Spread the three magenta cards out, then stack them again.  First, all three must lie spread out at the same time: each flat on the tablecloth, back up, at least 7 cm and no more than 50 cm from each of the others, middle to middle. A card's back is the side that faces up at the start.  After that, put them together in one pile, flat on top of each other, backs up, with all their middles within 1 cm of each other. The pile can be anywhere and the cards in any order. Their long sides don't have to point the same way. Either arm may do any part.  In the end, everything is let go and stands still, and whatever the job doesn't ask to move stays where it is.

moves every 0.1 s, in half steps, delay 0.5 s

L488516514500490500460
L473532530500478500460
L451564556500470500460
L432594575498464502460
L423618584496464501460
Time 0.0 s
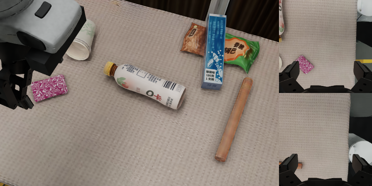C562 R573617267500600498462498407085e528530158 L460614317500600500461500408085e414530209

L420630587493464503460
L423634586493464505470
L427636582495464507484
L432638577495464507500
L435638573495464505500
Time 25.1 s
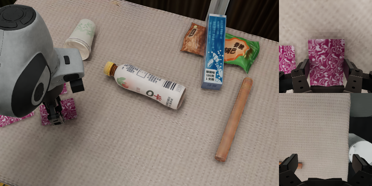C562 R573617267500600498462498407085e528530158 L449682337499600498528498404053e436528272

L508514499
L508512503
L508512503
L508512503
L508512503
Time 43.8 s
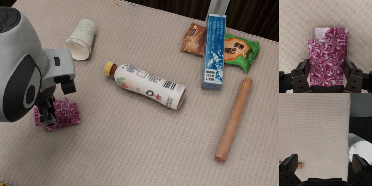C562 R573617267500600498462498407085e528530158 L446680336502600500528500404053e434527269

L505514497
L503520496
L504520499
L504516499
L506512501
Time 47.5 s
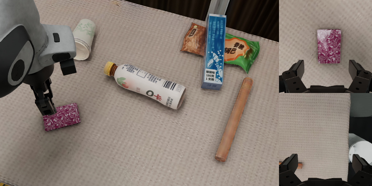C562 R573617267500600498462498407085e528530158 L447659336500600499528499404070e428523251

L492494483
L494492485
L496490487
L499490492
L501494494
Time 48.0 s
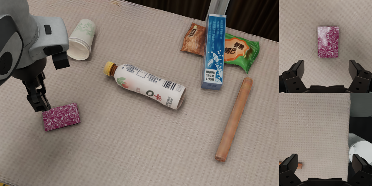C562 R573617267500600498462498407085e528530158 L446656335500600499528499404070e426522244

L502496498
hold
hold
L499504504
L499504504
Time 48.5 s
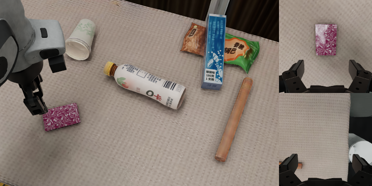C562 R573617267500600498462498407085e528530158 L445655333500600500528500404070e425522242

L499504504
L501504504
L501504504
L501504504
L501504504
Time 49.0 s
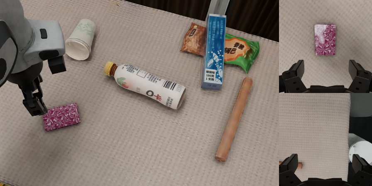C562 R573617267500600498462498407085e528530158 L445655333500600500527500404070e425522240

L501504504
L501504504
L501504504
L501502504
L501502504
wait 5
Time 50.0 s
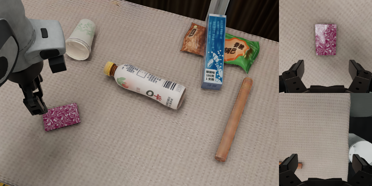C562 R573617267500600498462498407085e528530158 L445656333500600500527500404070e425522242

done
